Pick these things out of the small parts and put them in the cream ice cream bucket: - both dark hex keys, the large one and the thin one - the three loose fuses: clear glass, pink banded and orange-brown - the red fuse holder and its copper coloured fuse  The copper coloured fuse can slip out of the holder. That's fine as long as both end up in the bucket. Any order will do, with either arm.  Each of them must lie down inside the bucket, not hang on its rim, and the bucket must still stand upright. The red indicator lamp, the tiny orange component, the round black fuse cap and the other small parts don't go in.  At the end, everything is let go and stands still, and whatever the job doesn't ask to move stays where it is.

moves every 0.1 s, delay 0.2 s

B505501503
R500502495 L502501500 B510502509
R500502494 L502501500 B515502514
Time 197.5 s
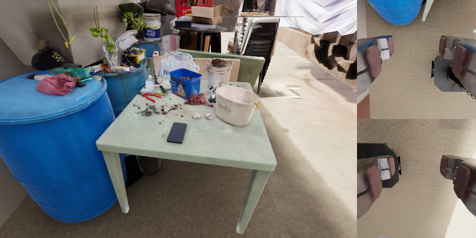C535 R618592290500600498600500497101e650485219 L373577304502596530600498500102e315528250 E500534

R500501496 B518503516
R500501497 B519503519
R500501497 B520504520
R500501498 B520504521
B520504522
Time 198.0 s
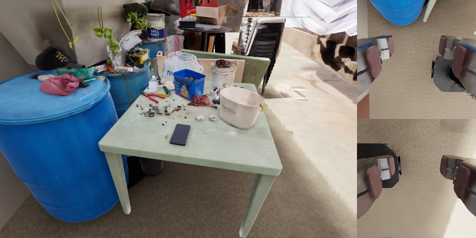C534 R617592294500600498600500498101e650485223 L372577307501595530600498500102e315528253 E500534

B520504522
B520504522
B520504522
B520504522
B520504522
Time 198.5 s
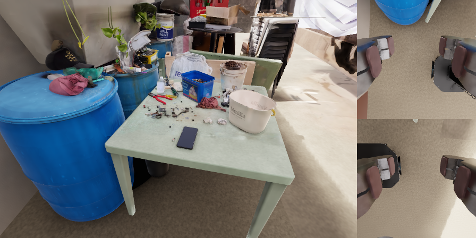C534 R617592291500600498600500497101e648485219 L372577305502596530600498500102e314528252 E500534

B520504522
B519504522
B519503522
B519503521
B520503521
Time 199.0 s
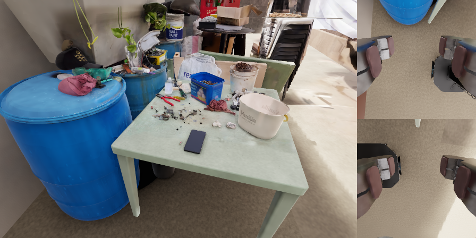C534 R623591289500600498600500498101e656484218 L378576302501596530600498500102e321527248 E500534

B520504521
B520504521
B520504522
B520504522
B520504522
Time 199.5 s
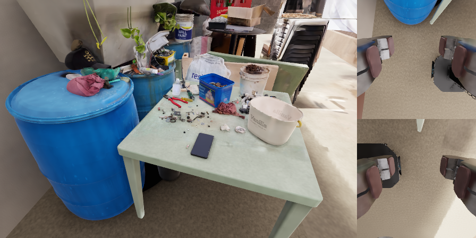C535 R618594289500600498600500498101e650486218 L373578301501596530600498501102e315530247 E500534

B520504522
B520503522
B520503522
B520503522
B520504522
